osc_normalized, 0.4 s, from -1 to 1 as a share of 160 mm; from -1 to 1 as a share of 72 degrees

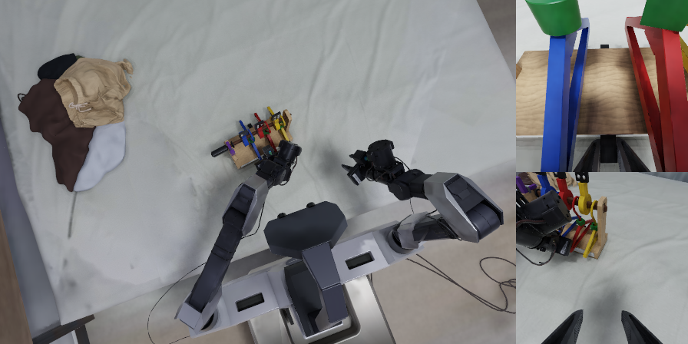R 260 -258 209, 50 27 -83, 48 -88 0, 37. L 396 -35 31, 50 7 -86, 14 -99 0, 14. Camera 173 82 1302, 14 -5 -99, -34 -94 0

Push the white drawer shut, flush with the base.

[0.000, 0.000, 0.000, 0.000, 0.000, 0.000, 0.22, 0.006, -0.001, 0.009, 0.002, -0.001, 0.002, 0.89]
